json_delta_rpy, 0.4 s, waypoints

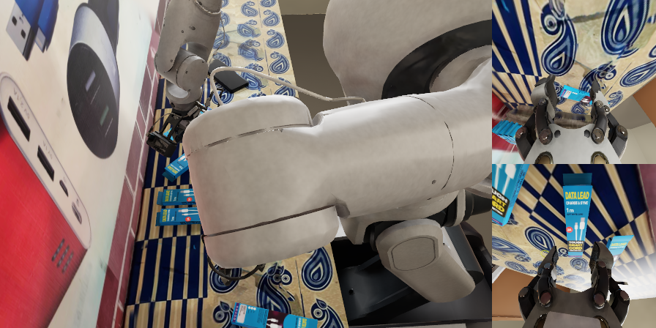R 389 -194 54, 0 0 -100, 73 -69 0, 62. L 273 164 53, 1 0 -100, -98 -19 -1, 61. Camera 288 519 797, -4 -65 -76, -100 5 0

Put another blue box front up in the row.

{"right": {"position": {"x": 0.7, "y": -2.2, "z": -34.9}, "rotation": {"roll": -0.1, "pitch": 0.0, "yaw": 0.1}, "grip": 0.52}, "left": {"position": {"x": -16.1, "y": 24.4, "z": 0.0}, "rotation": {"roll": 3.2, "pitch": 2.3, "yaw": 14.2}, "grip": 0.51}}
